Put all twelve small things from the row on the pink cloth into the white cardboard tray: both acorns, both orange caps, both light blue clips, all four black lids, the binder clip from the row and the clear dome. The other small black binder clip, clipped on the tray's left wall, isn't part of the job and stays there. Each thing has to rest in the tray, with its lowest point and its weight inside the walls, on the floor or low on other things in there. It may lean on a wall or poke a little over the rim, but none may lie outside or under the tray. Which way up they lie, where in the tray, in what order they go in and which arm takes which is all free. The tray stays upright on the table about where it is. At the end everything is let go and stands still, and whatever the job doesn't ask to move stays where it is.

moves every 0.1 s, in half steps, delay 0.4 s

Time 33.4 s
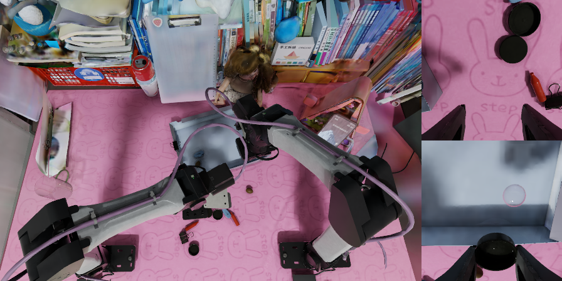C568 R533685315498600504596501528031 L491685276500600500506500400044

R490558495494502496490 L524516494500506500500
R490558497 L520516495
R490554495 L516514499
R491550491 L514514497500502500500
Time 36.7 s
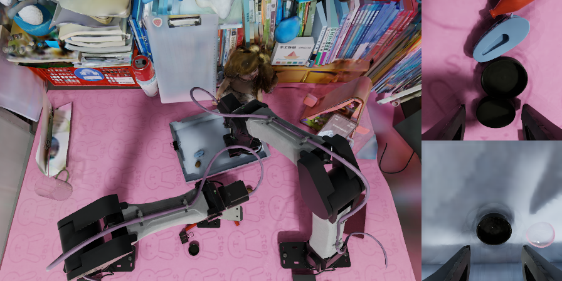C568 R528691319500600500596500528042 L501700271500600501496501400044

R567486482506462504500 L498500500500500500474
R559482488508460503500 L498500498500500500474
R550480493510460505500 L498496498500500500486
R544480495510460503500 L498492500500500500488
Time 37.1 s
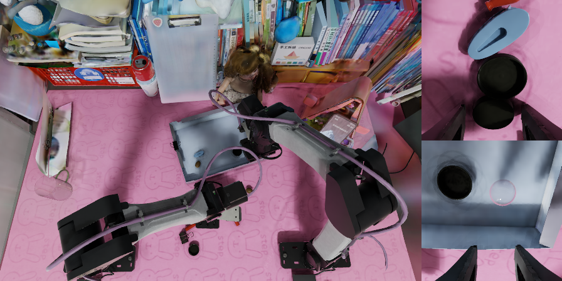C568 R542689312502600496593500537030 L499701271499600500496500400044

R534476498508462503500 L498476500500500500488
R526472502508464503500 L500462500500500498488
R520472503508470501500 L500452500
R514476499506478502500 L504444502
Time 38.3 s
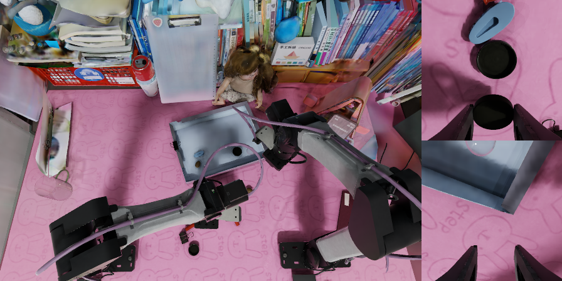C568 R554687309500600499576500565030 L498695270498600499496499400031

L506474504
L508474503
L510474503504500496490
L510474503504500494490
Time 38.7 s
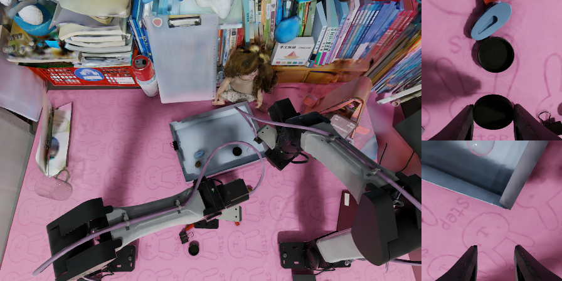C568 R554685308500600500576500566030 L498693270498600499496499400031

L510478505504500494490
L504486504
L502494502
hold
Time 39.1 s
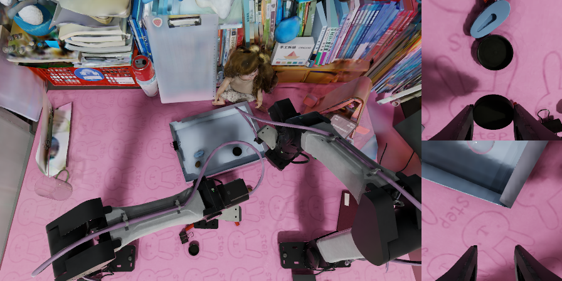C568 R555685308500600500576500566030 L499691270498600499496499400031

hold
hold
hold
R498500500500498500500 L496494530500498502490
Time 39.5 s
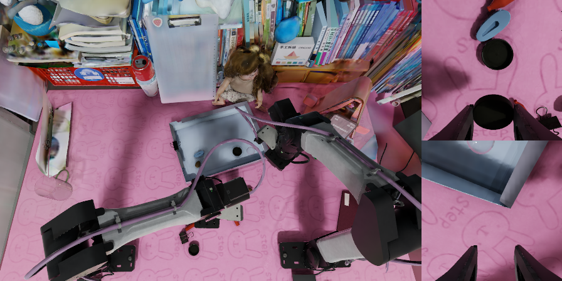C568 R555685308500600500576500566030 L499689270500600500496500400031

L490488559500496502490
R496500496500492502500 L485488581500490502490
R494502494500486500500 L476498590500486504490
R489502491500482500500 L471512584497486508490
R485500489500480500500 L473520580497486508490
R479500485502480502500 L475522580495486508490
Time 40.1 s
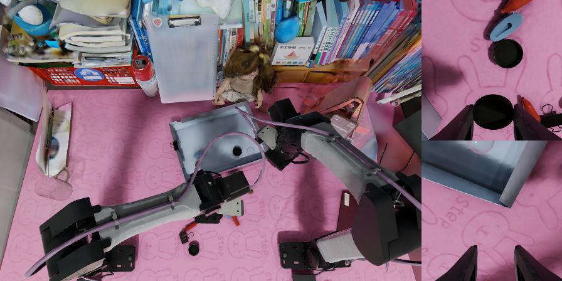C568 R555685308500600500575500566030 L500685278503600502500502400031

R475500482502478502500 L475520580495486508490
R473502480502478502500 L477518582494484506490
R471502482502478502500 L475518582494484506490
R467504480502478502500 L475520580494484506490
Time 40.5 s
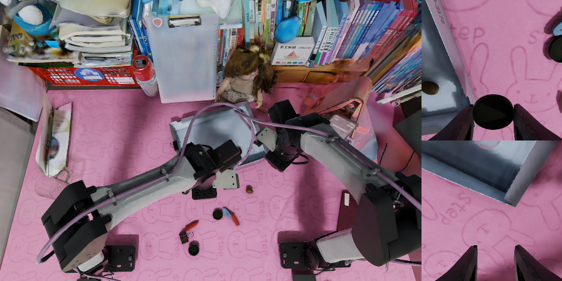C568 R554686307501600499570500571030 L497684292503600502510502400031

R465504478504478502500 L475522578494484506490
R460502474504480502500 L475522578494484506490
R460502472504480504500 L473524578492484506490
R456504471504480504500 L473528578492484506490
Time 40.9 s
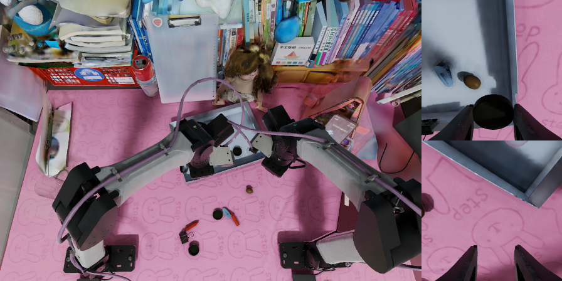C568 R551686303501600498564501577030 L495683305503600503519502402031

R456508469504482504500 L473532574492484506490
R467506480504488502500 L479534543491488509490
R467506482504490502500 L482550525491490509490
R469506484504492504500 L485564513490490507490
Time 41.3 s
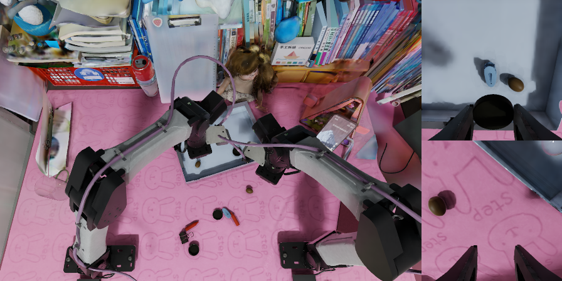C568 R546687298501600498555501583030 L493683320503600504529503404031

R467508480502492504500 L487572515492488506490
R473506486502496504500 L489564515492490505490
R473506490502496504500 L491560511494488504490
R473506490 L494554506496490502490
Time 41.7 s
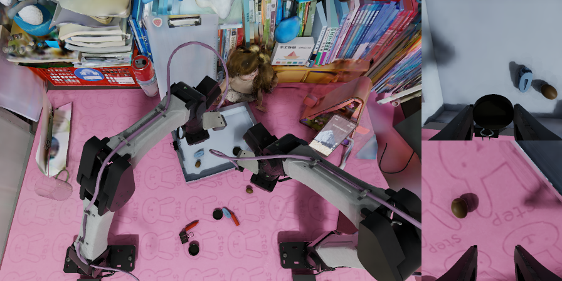C568 R542688294501600499548500588030 L490685329502600503535502406031

R475508486502496504500 L496554504498490502490
R477508487 L494556500496490502490
R479508489502498504500 L492558499494490504490
R477504491 L494558498494490504490
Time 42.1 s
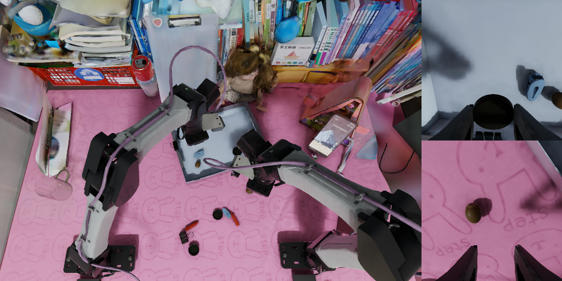C568 R539689291501600499544500590030 L490690331500600501538501407031

R477506491502498504500 L492560497494490504490
R479504491 L490558495492490505490
R484504495 L490552495492492505490
R486502497 L492546495494494504490
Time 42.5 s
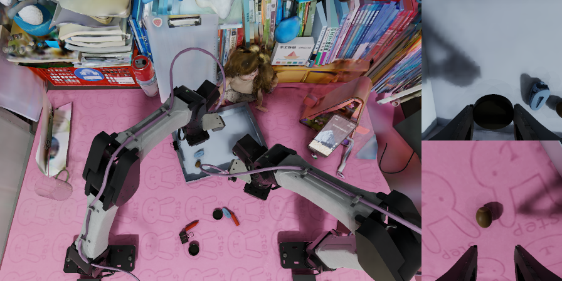C568 R537690289502600499542500591030 L490693331501600502540502409031

R488502499 L492542495494496504490
R488502499 L490540495494496504490
R488502499 L490538495494496504490
R490502499 L490538493492496505490
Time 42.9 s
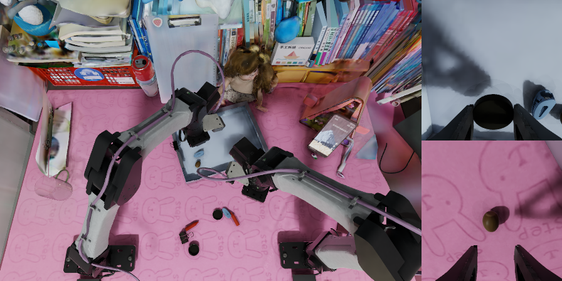C568 R536691288501600500542500591030 L490695331501600502542502409031

R492502499 L490536493494496504490
R494502500 L492524497496496502490
R496500500 L496510498
L500498504
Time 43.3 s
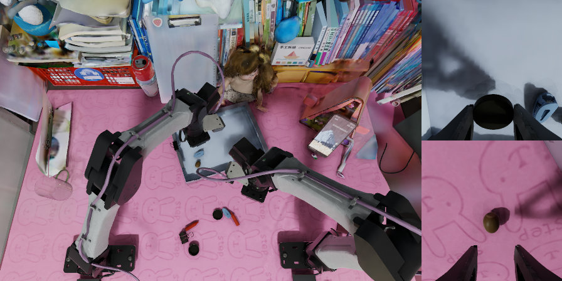C568 R535691288501600500542499591030 L490697331500600502543501410031

L502496502
L502496500
hold
hold
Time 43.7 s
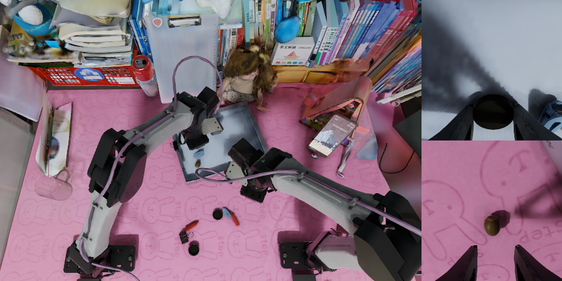C568 R535691288500600501542499591030 L489700331499600500544500410031

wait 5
R498520498 L500496500500502500514
R498540496 L500496500500502500511
R500560496 L500478500500502500508
R500570496 L500458500
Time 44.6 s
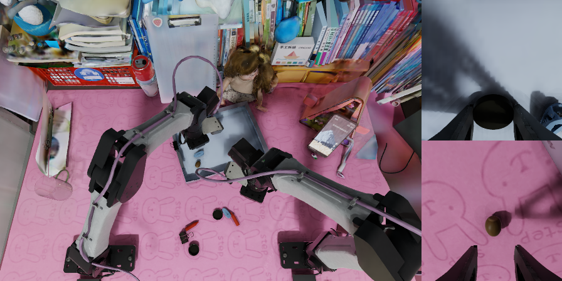C568 R534691288500600500542500591030 L489700331499600500544500410031

R498550500 L500428500
R494526504 L502404504
R494510506 L498390496
R498506502 L491384487500500500500
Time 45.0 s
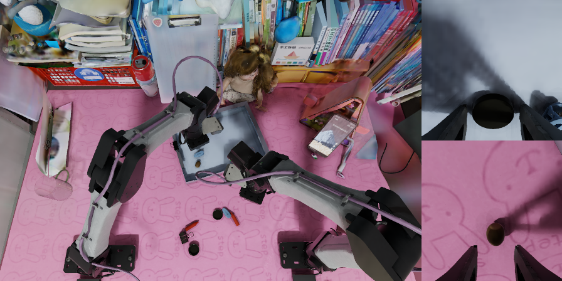C568 R535698287501600499542500591030 L489700330499600499544500410042

R502506498 L472402462500498500484
R502506496 L458424443500496500484
R504506496 L445454425500494500491
R504506496 L445474427502494498500
